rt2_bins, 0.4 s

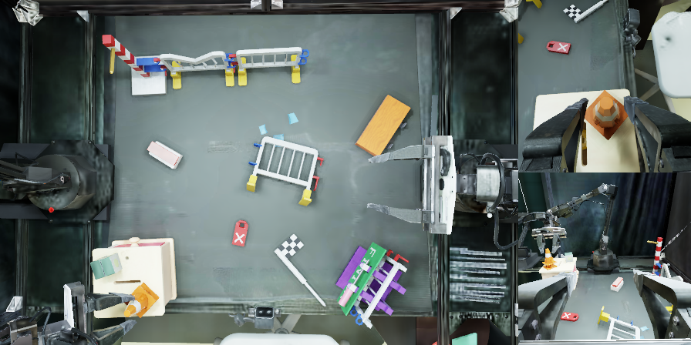R 2 -177 304, 2 100 3, 100 -2 -2, 63. L -248 259 186, 5 -77 -64, -100 -5 -2, 35. Camera 8 -8 853, 2 3 -100, 0 -100 -3

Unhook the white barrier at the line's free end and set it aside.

0 138 141 131 114 122 120 124 125 140 142 128 133 129 108
